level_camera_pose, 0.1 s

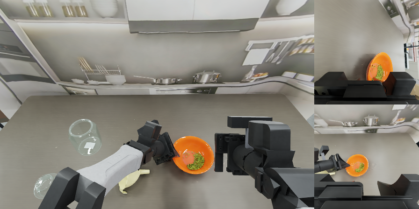R 213 471 246, 2 68 73, 100 0 -2, 74. L 66 648 352, 54 71 46, 77 -63 7, 44. Camera 694, 0 69 72, 100 0 0
R553618311502568573600500498074 L516662338554571546577437507044

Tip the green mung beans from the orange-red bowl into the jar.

L517662339554570547577436507044
